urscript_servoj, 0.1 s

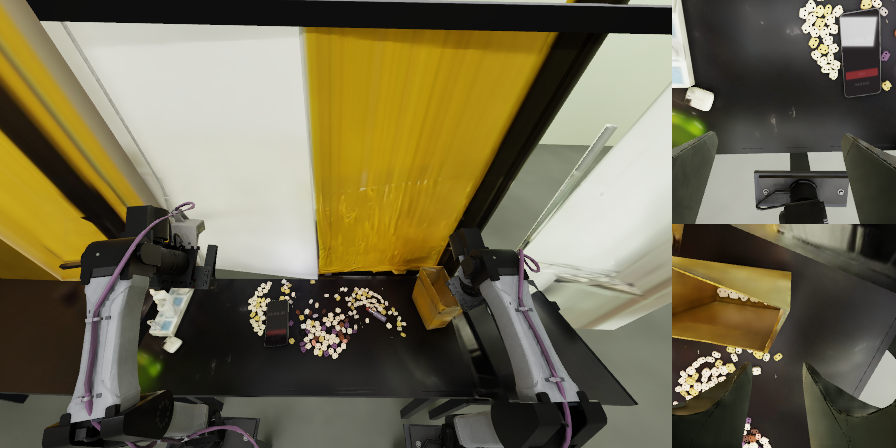R joints 3 87 97 -85 26 71, 290 -337 249, 25 -43 -87, -93 -36 -10, 35. L joints 11 85 111 -87 6 11, 276 353 320, 51 0 -86, -2 -100 -1, 87. Camera -48 -1 881, 69 1 -72, 3 -100 1
servoj([0.0583, 1.5200, 1.6843, -1.4788, 0.4544, 1.2319]) # right
rq_move(152) # right
servoj([0.1877, 1.4768, 1.9406, -1.5119, 0.0973, 0.1841]) # left
rq_move(0) # left

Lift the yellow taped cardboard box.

servoj([0.0891, 1.5798, 1.6912, -1.5382, 0.5202, 1.5348]) # right
